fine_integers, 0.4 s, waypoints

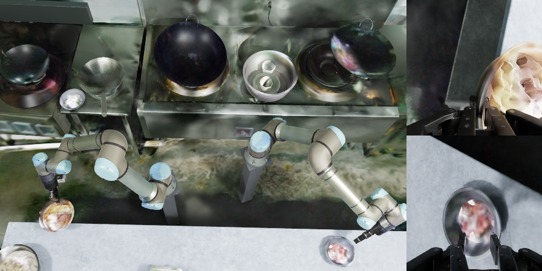R -681 -606 115, -10 58 -81, 15 -79 -59, 36. L 70 909 91, -44 7 -89, -89 11 45, 11. Camera -858 336 2160, 45 -15 -88, -32 -95 0
-68142,-60561,11488,-24976,-2283,618,3600,7025,90874,9118,18486,-20984,-5070,1149

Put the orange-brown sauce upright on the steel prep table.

-68139,-60559,11460,-24965,-2266,610,3619,-8225,89230,4534,20635,-18455,-4447,21
